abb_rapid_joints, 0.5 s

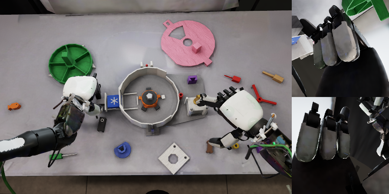R joints -74 -46 47 5 76 -46, 335 -152 123, -7 82 -57, -92 -28 -28, 94, tips 29 130 73, 31 13 84, 25 72 2, 41 69 -11, 56 66 -23. L joints 50 -60 52 -68 -47 97, 420 183 28, 7 -63 -77, 99 10 1, 16, tips 29 -93 71, 31 -55 78, 11 -76 7, 25 -76 -5, 41 -76 -18. Camera 149 -4 856, 33 4 -94, 1 -100 -3
T_ROB_R: MoveAbsJ [-73.9,-45.6,47.4,4.8,75.7,-46.4], vmax, fine, tool0;
T_ROB_R: g_MoveTo 94.0;
T_ROB_R: Set_thumb [29.2,130.0,72.8];
T_ROB_R: Set_index [30.9,12.5,84.4];
T_ROB_R: Set_middle [25.0,71.8,1.7];
T_ROB_R: Set_ring [40.6,68.6,-10.6];
T_ROB_R: Set_little [56.1,65.7,-22.8];
T_ROB_L: MoveAbsJ [50.3,-59.9,52.0,-67.7,-46.6,97.2], vmax, fine, tool0;
T_ROB_L: g_MoveTo 16.3;
T_ROB_L: Set_thumb [29.5,-93.4,71.4];
T_ROB_L: Set_index [31.4,-54.9,78.0];
T_ROB_L: Set_middle [10.8,-76.4,7.1];
T_ROB_L: Set_ring [25.3,-76.4,-5.0];
T_ROB_L: Set_little [40.6,-76.1,-17.7];

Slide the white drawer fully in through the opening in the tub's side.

T_ROB_L: MoveAbsJ [49.0,-61.3,51.6,-70.0,-48.2,99.5], vmax, fine, tool0;
T_ROB_L: g_MoveTo 0.0;
T_ROB_L: Set_thumb [29.5,-93.6,71.4];
